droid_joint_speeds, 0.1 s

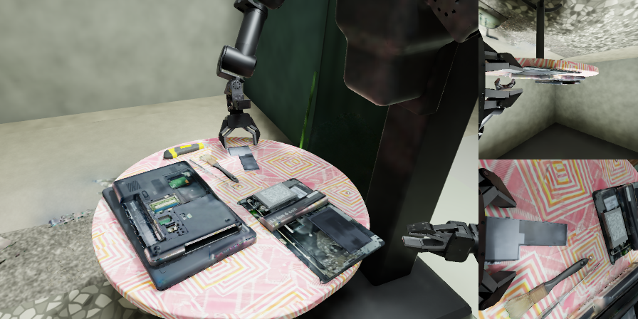R joints -37 -73 89 -103 -21 8 25, 250 -274 16, 5 47 -88, 99 -12 0, 99. L joints 16 50 -88 -70 146 -27 -94, 22 273 35, 86 -52 0, 1 0 100, 31. Camera 618 703 636, -29 -79 -54, -94 35 0

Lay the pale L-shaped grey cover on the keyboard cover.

[0.03, 0.08, 0.02, 0.10, 0.01, -0.03, -0.03, 0.07, 0.00, 0.00, 0.00, 0.00, 0.00, 0.00, 0.00, 0.72]
